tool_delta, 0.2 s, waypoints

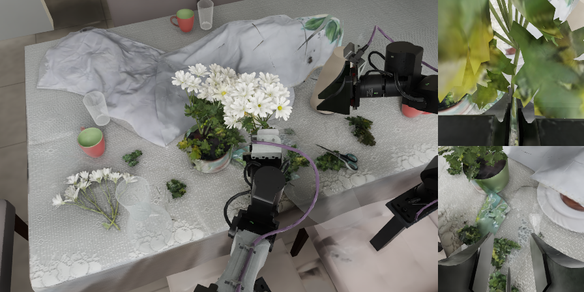R 272 660 634, -94 27 20, 25 15 96, 44. L 108 659 488, 7 -3 100, 99 -13 -7, 4. Camera 867, 0 81 59, 100 0 0

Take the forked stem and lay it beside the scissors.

R503470512517514491499 L519544516478504506498
